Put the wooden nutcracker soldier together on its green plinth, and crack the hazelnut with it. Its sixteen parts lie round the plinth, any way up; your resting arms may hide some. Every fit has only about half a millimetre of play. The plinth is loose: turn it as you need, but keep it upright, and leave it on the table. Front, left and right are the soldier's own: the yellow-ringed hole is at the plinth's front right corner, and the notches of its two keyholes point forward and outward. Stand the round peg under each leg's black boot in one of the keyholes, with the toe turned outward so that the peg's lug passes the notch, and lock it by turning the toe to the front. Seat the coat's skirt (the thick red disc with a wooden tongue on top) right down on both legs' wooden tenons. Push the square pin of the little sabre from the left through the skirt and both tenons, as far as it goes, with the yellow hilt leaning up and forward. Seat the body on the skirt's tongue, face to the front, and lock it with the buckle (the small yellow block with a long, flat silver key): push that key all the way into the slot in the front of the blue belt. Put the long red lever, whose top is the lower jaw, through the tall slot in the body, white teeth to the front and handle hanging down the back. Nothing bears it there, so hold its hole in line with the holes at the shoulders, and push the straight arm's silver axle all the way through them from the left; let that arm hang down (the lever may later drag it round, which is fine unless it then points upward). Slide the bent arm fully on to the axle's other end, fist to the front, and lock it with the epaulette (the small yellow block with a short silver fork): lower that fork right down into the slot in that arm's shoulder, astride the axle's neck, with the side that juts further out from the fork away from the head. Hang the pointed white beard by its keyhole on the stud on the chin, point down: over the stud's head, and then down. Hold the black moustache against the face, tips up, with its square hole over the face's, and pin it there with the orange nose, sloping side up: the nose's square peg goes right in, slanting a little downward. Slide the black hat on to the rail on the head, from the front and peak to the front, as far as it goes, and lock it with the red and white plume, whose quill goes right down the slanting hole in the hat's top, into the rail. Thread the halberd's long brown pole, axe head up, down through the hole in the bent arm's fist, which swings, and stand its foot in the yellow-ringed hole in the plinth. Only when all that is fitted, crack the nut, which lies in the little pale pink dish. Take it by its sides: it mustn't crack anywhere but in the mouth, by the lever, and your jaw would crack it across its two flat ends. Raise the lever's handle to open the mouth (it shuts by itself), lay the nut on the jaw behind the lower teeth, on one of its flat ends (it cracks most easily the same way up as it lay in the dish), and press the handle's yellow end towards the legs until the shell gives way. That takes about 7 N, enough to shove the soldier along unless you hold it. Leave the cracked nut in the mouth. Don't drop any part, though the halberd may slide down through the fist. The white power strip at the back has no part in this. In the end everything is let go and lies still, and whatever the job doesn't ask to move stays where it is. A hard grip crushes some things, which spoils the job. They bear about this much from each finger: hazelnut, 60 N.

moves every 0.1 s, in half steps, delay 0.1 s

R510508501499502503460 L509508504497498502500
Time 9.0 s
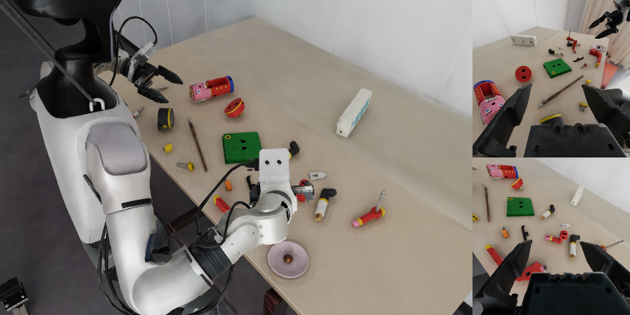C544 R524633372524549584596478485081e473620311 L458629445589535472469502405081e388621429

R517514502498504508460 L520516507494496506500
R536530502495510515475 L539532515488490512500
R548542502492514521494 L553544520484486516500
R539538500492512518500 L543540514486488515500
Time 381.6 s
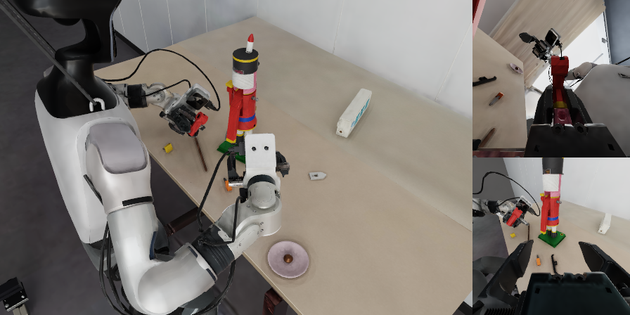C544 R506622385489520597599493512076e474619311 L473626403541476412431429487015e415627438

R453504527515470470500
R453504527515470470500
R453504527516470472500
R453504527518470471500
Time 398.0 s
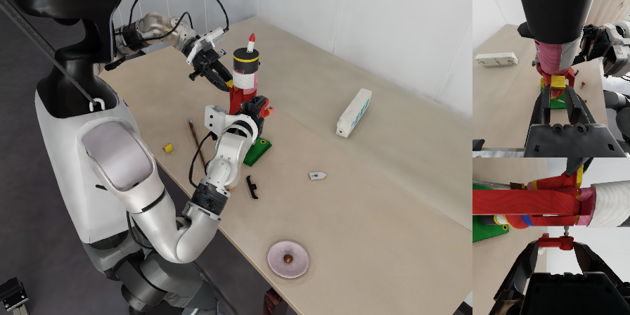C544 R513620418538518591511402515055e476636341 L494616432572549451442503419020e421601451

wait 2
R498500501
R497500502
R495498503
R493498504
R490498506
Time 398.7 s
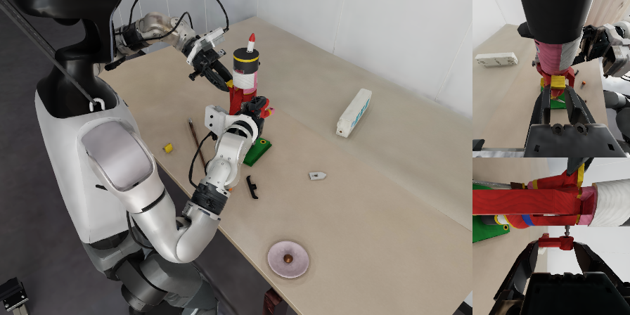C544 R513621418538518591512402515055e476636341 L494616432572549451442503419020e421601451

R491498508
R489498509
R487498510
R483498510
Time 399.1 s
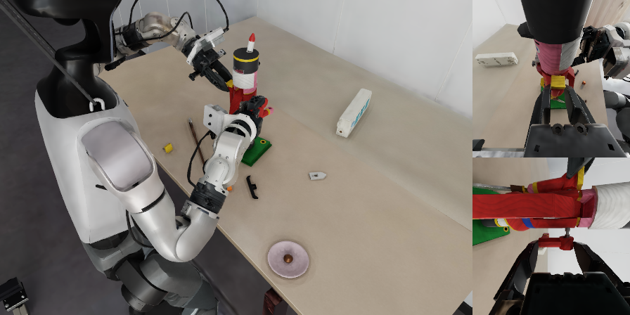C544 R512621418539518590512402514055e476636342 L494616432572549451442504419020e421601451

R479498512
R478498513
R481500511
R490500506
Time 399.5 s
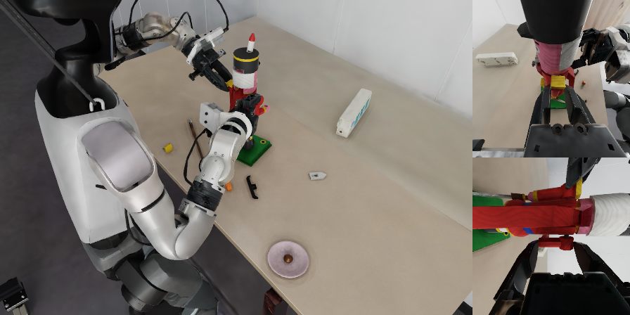C544 R510620420538518591512402514055e475637343 L494616432572549451442504419020e421601451

R491500505
R491500505
R491500505
R493500504
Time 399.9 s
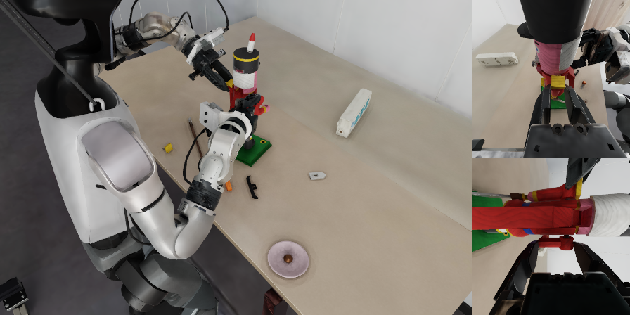C544 R510620420539518590512402514055e475637343 L494616432572549451442504419020e421601451

R492500502
R492500502
R493500504
R498500501
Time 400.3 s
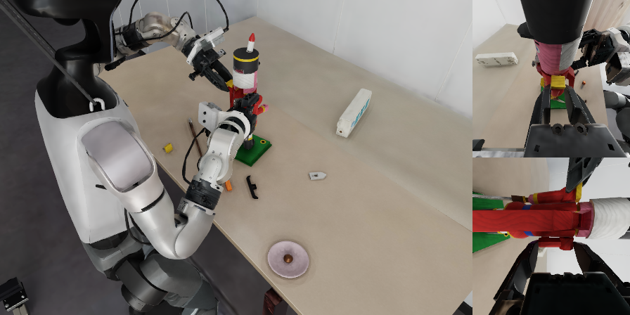C544 R509620421538518591511402515055e475637344 L494616432572549451442503419020e421601451

hold
hold
R500500500498500501515 L500500500500500500515
R500500500498500501515 L500500500500500500515
R502498499501500502511 L500500500500500500511
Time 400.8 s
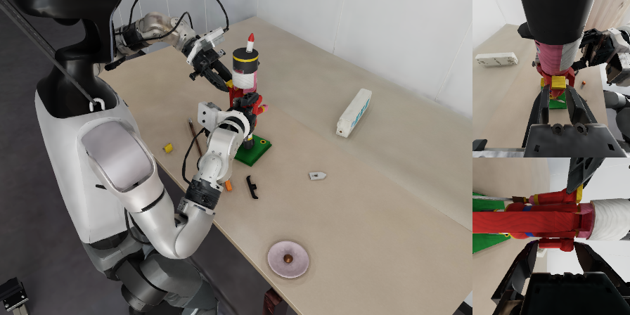C544 R509621421537519591511402516063e475637344 L494616432572549451442503419027e421601451

R507496496
R505496497
R505498497
R503500498
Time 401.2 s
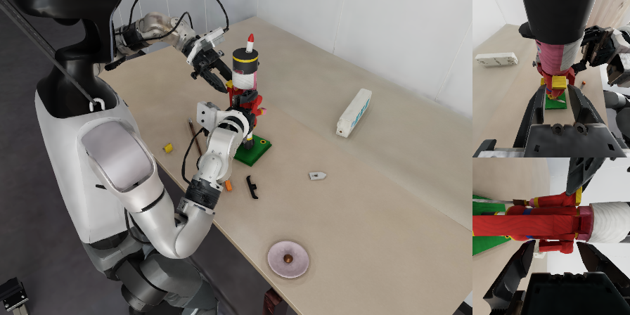C544 R508620421537518591511402515069e475637344 L494616432572549451442503419033e421601451

R501498495 L497498502
R498498492 L493496504
R494498485 L487490510
R493500483 L484486512
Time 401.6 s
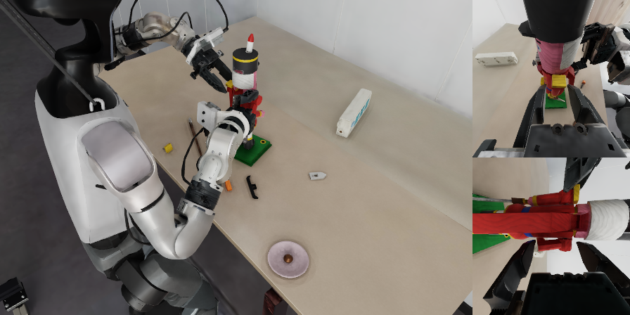C544 R508620420537518591511402515069e474637343 L494616432572550451442504419033e421601451

R493498483 L484486512
R492498486 L484488509
R494500490 L490490506
R494500490 L490490506
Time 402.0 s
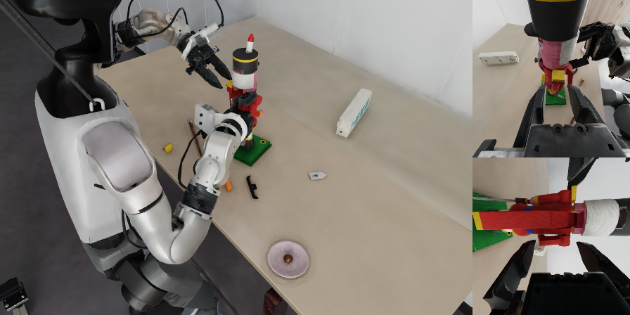C544 R508619417538518591512402514069e473637341 L491615434572550451442504419033e418600452

R494500490 L490488506
R493500488 L487488510
R495500491 L492490507
R497502495 L496494505
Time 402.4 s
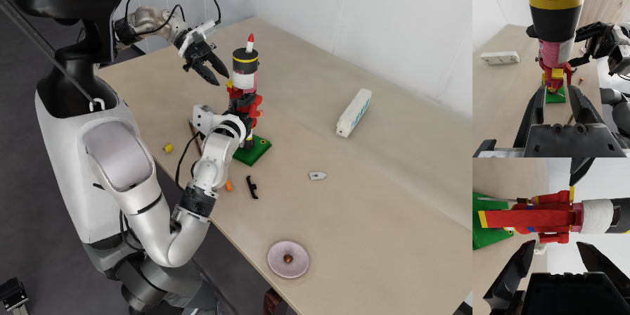C544 R507619416538518591512402514069e472637340 L489613435572550451442504419033e417599452

L499496503
R497504499 L499496503
R497504499 L499496503
R497504499 L499496503
hold
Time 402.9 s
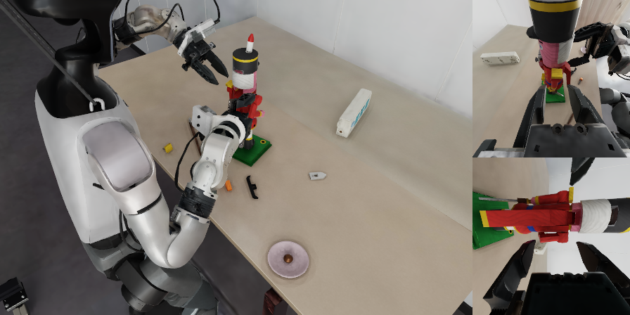C544 R507619415538518591512402514069e472637339 L489613435572549451442504419033e416599452

hold
hold
hold
R497506499499498503500 L493496492504504502539
R495510496500498507500 L486492485506508503539
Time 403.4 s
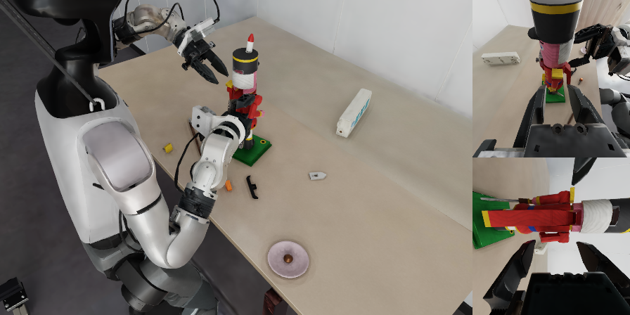C544 R506619415537518591512402515069e472638339 L489612435572549451442504419047e416598452

R488520491499494519500 L475482468514518504525
R483528487502492527500 L466478457519526505507
R480532482501492534500 L462474450525532506500
R476534479502492538500 L462480450527534510500
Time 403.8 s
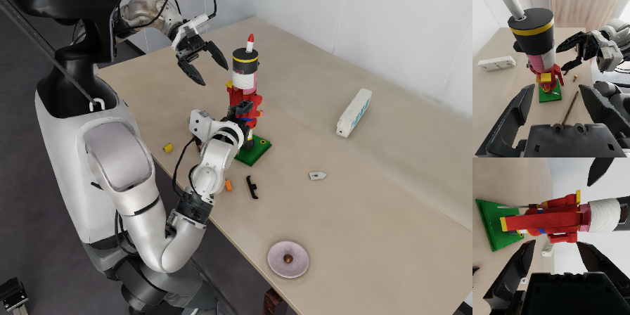C544 R504623413532523592523404516069e470638337 L485608430566554447433510427072e416594452

R475534477503492540500 L465486456531534510500
R475532477503494540500 L470490464534532510500
R475530477503494540500 L474494471536530509500
R475530477501496541500 L479496475536528509500
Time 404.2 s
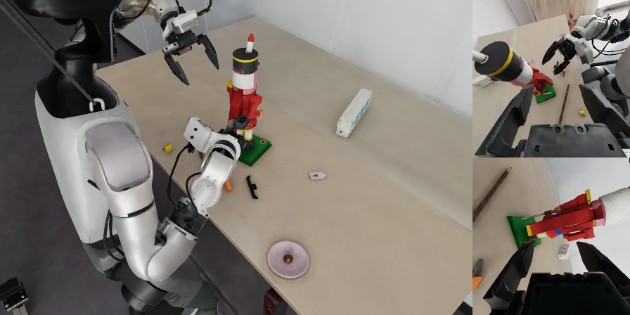C544 R499631409521530593547413517069e465638332 L478602421550568446417521449072e419587452

R478528478500496539500 L484500477536526509500
R479526480499498538500 L489500481537526508500
R484518484500498528500 L492500486539524507500
R488514488500500521500 L494502490540522505500
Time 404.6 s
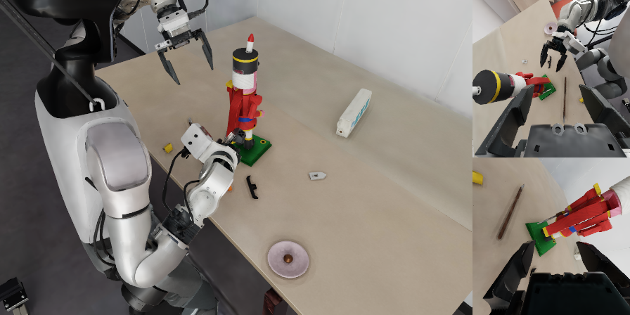C544 R495635406513534593562424519069e461638330 L476600417540578453409528468072e424582451

R494506494502500511500 L498502492540520505500
R498504497500500507500 L500504493541520504500
L505504497543520503500e518454480
L509504499542520501500e515452478
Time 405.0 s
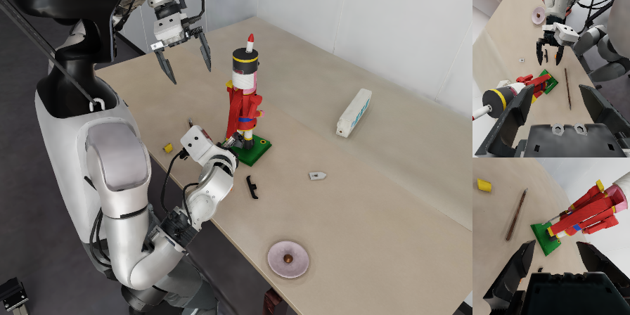C544 R494636405510535593567428519069e460637329 L475598414534588468406532490072e429575448

L511508503542518501500
L513512502540516502500
L517508506544514500500
L518506508546514499500
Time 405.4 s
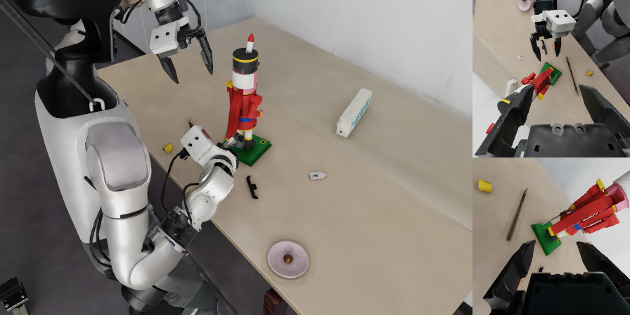C544 R494636405510535593567429519069e460637329 L477598413532594490407533513072e432567443

L522506510545514497500e513458467
L524506514546512496500e509458464
L525510515545512497500
L525516515545510497500
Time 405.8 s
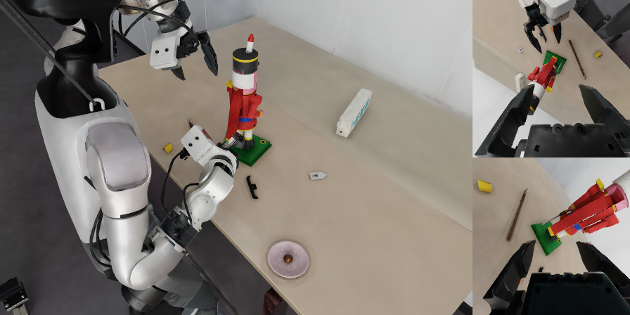C544 R494636404510535593567429519069e460637329 L480598413534593512410529532072e435560437

L532510519544510493500
L533506518546510492500e516468456
L536506523547508489500e513468451
L535510524548508491500
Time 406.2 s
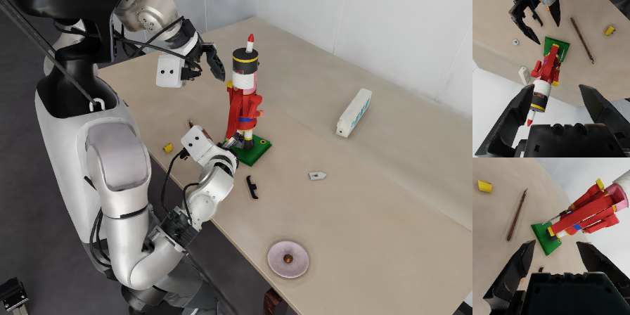C544 R494636404510535593567429519069e460637329 L484598414541585533415523547072e440556431

L537514527546506492500
L540508530547506489500
L543506530546504487500
L541506531541504487500e526494450
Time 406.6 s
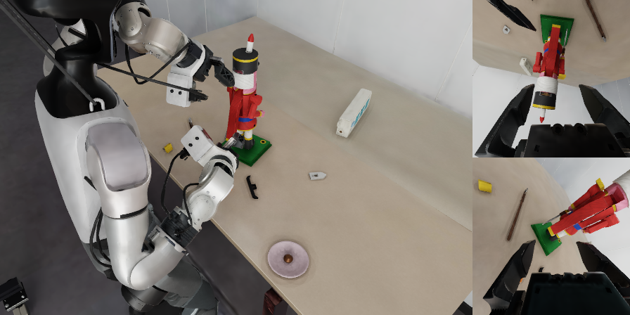C544 R494636404510535593567429519069e460637329 L490601417546572552419511557072e444553422

L534502526531502489500e517494458
L528500528524500490500
L524504525521498492500
L525500523520498491500
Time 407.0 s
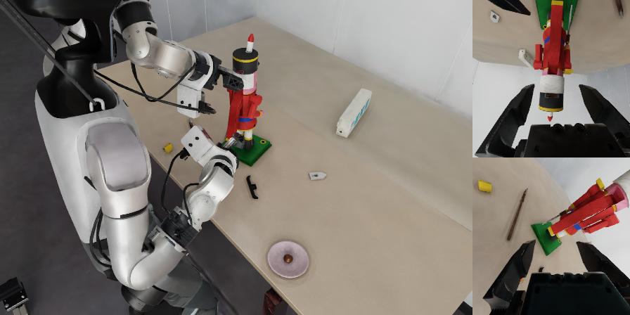C544 R494636404510535593567429519069e460637329 L494603419550562560421505561072e447553416

L524498521517498490500
L518496519514498492500
L518498519515500494500
L520498518517500493500
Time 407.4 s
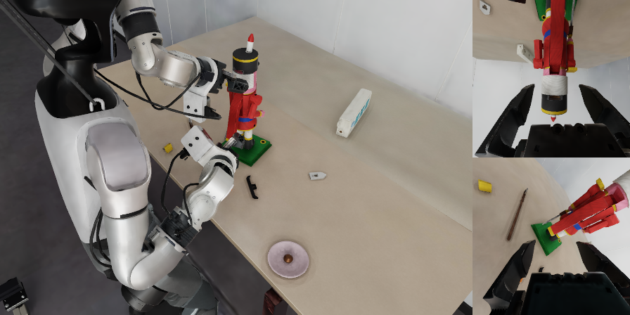C544 R494636404510535593567429519069e460637329 L496603420552556565421502562072e449554413

L517498518512498493500
L514496515508498493500
L508494514504498495500
L507494512504498495500
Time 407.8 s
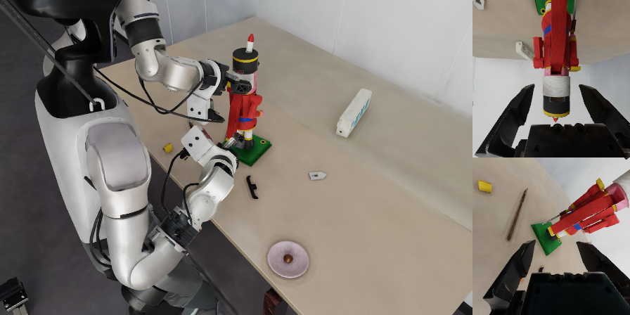C544 R494636404510535593567429519069e460637329 L498604421553552567422500562072e451555412

L507496512505498497500
L507496512
L505496509
L502498503
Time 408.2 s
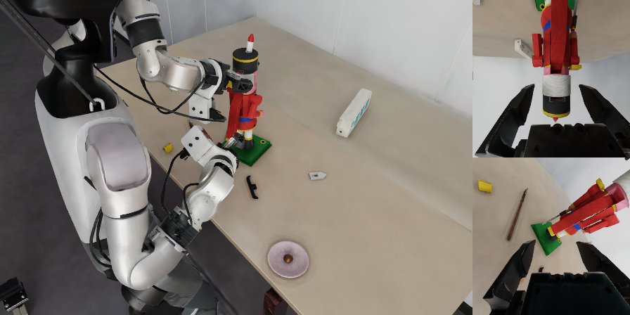C544 R494636404510535593567429519069e460637329 L498603422554550568421500562072e451555412

hold
hold
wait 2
L503504505
L507506512497498499500
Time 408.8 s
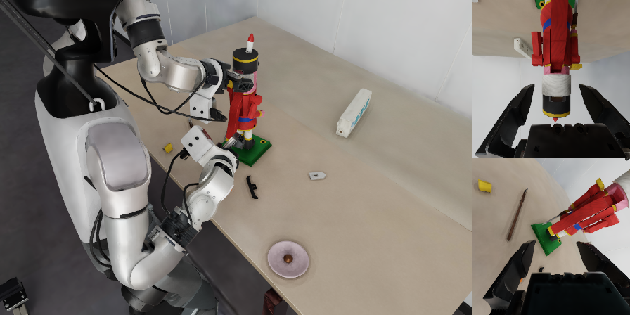C544 R494636404510535593567429519069e460637329 L499603422554550568421500562072e451555412

L513510518
L514510520
L513510518499500498500
L510506517
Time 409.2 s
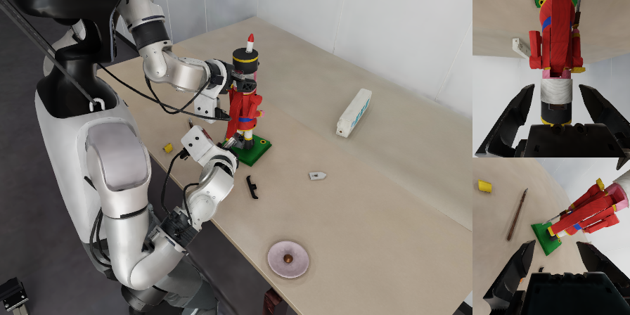C544 R494636404510535593567429519069e460637329 L501605425553551568421501561072e452556413

L511506515
L510506513
L508506509
L507504508
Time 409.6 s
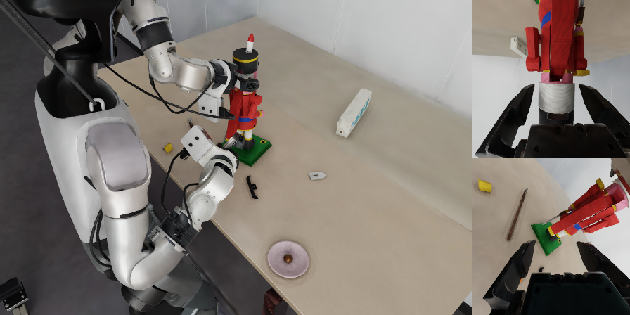C544 R494636404510535593567429519069e460637329 L502607428553550568421502561072e453558415

L507504508
L505502504
hold
L500500500500500500473
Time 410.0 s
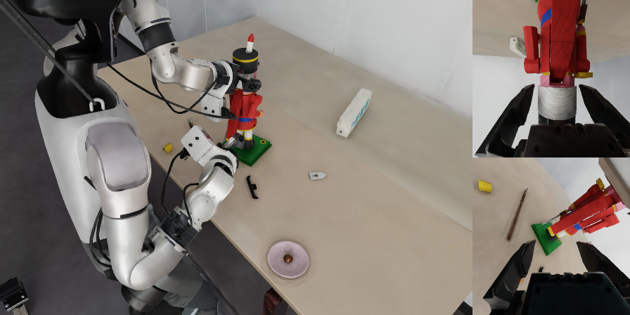C544 R494636404510535593567429519069e460637329 L503608429553550568421502561072e454558415

L500500500500500500474
L500500500500500500485
L500500500500500500490
L500500500500500500490
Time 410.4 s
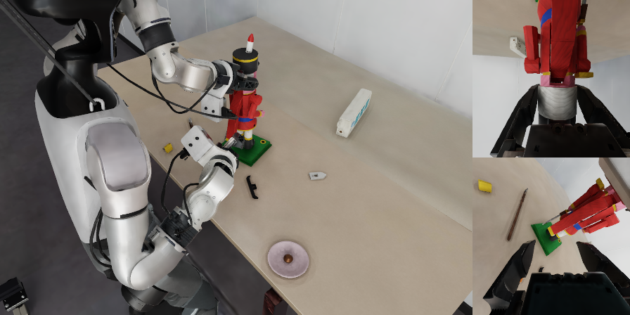C544 R494636404510535593567429519069e460637329 L503608429554550568421502561056e453558416

L500500500500500500490
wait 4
L500500500500504500490
L500500500500510500490
L502500499500522500490
L501500497500532500490
L501500495501540502490
L501500495501544502490
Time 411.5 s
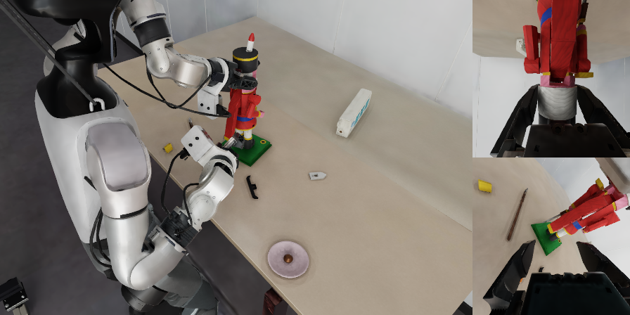C544 R494636404510535593567429519069e460637329 L503608429562551560429503570056e450557419

L502500492501548502490
L504500491503548501490
L503500489503550501490
L503500489503550501490e453506551
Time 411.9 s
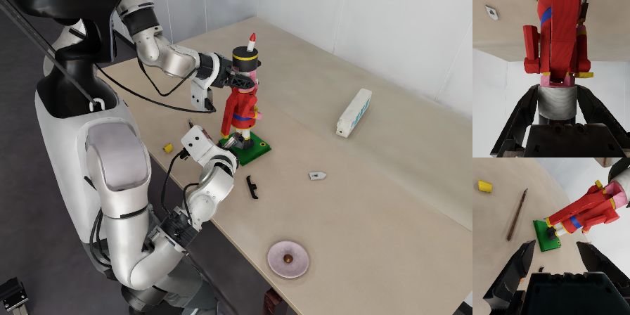C544 R494636404510535593567429519069e460637329 L504607430577551539453503588056e442555428

L503500489501550502490e449514555
L504502486503550501490
L504502484504552500490
L504500486503550501490
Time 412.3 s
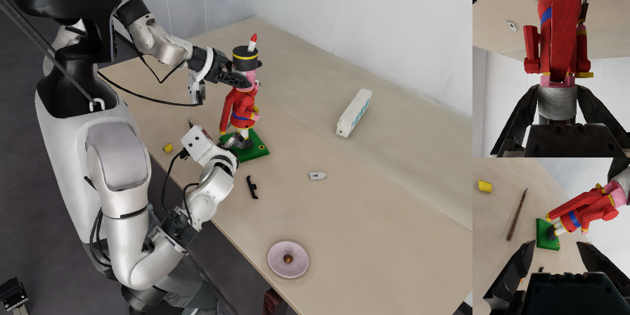C544 R494636404510535593567429519069e460637329 L504607430585550517479503598056e434558436

L502500487503550501490e459526538
L500500488502548503490e464532537
L503500489503548501490
L503500482505552501490
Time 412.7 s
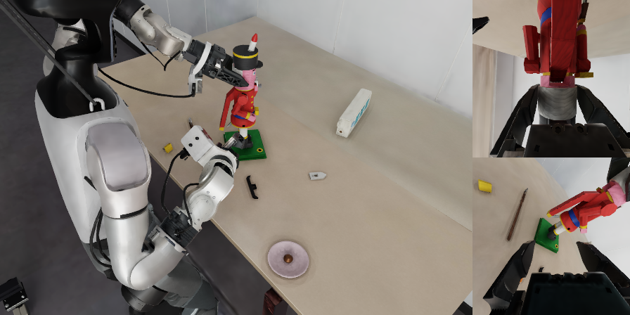C544 R494636404510535593567429519069e460637329 L505607431586550494505503600056e427561441

L502498483503550501490
L499500487501550502490e497526518
L498500489501548502490e502532520
L500498488501548502490
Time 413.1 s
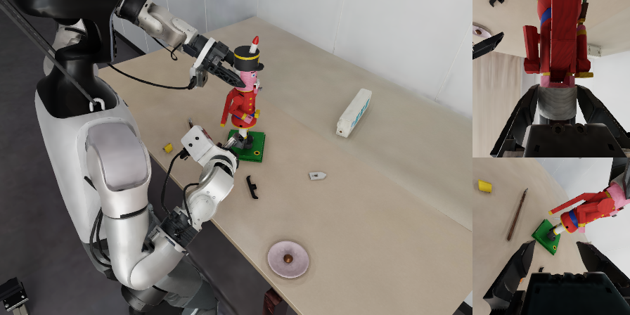C544 R494636404510535593567429519069e460637329 L505607430582550473530503595056e427564443

L500498484504550502490
L499498487501550502490
L499498487501548502490
L499498487499548503490
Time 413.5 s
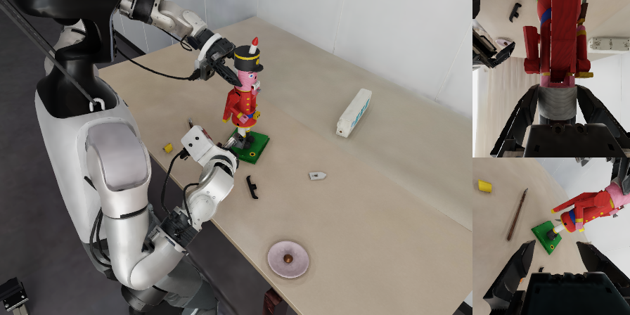C544 R494636404510535593567429519069e460637329 L506608430571551452555502583056e430569445

L500498488498548501490
L498496489498548501490
L497496490498544501490
L497498490499540503490
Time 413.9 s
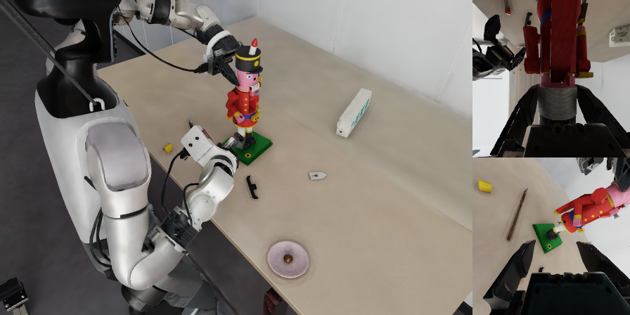C544 R494636404510535593567429519069e460637329 L506608429553551432578502562056e439574444

L498498492498530501490
L498498492498522501490
L498498492497512502490
L498498492497508502490
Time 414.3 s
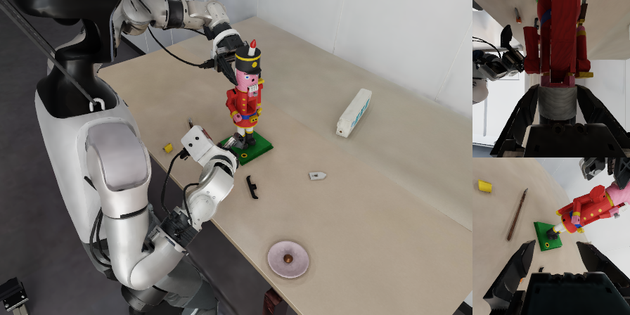C544 R494636404510535593567429519069e460637329 L506608428543552426586501551056e445578443

L499498491496504500490
L499498491
L499498491
L499498491
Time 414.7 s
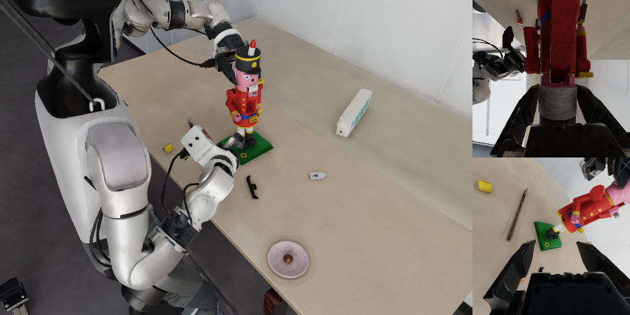C544 R494636404510535593567429519069e460637329 L506608428542552426587502550056e446578443

L499498491
L499498491
L499500491
L499500491
L500498493
L499498494498502501515
L499498494498502501515
L503496498499500498511
L506490506
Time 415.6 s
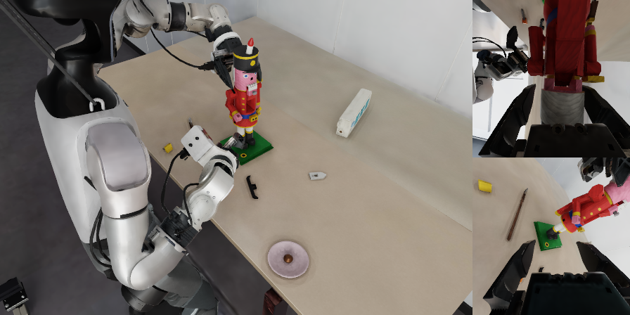C544 R494636404510535593567429519069e460637329 L505609427539552424588505548069e446579443

L506490506
L504492502
L504494502
L499490505
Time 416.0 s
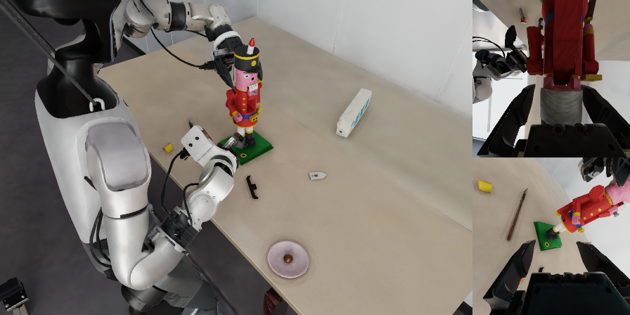C544 R494636404510535593567429519069e460637329 L506608427540551424587504548070e446579443

L495488512
L486482524
L480474537
L480476537
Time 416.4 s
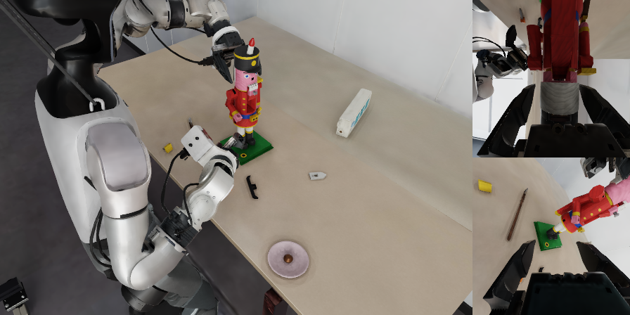C544 R494636404510535593567429519069e460637329 L504605431540551424588502548070e445579443

L481482532
L488492519
L493500508
L497508502
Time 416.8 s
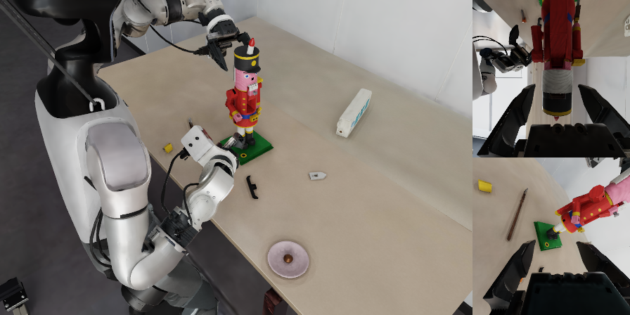C544 R494636404510535593567429519069e460637329 L502602435542550424587502549070e444579443

L498508504
L498506504
L498506504
L497504502
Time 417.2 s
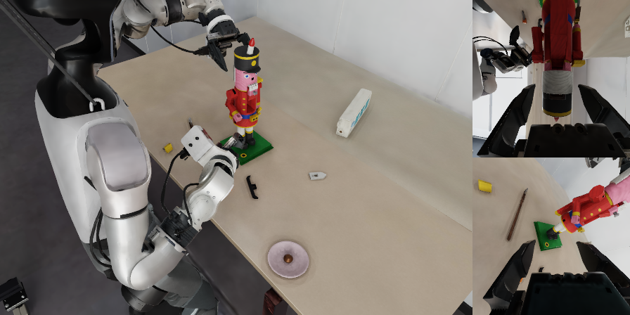C544 R494636404510535593567429519069e460637329 L502602435541551424587502549070e444579444

hold
hold
hold
hold
